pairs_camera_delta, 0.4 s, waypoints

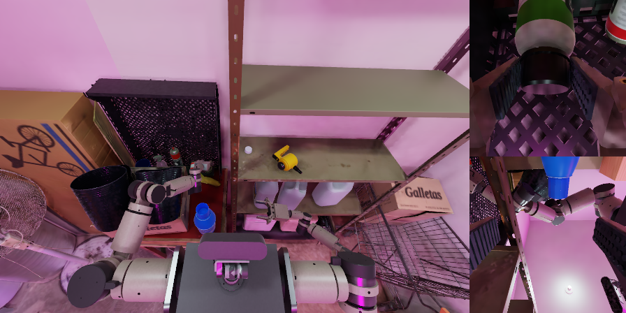R 115 281 1000, -95 -19 -23, -1 78 -63, 76. L -189 36 1277, 5 -13 99, -99 -10 4, 41. Camera 1147, 3 -62 -78

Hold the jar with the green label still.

R: position x=+0 y=+0 z=+0 rotation rx=+0.0 ry=+0.1 rz=+0.1 | L: position x=+1 y=-3 z=-8 rotation rx=+0.0 ry=+0.0 rz=+0.1 grip=-41
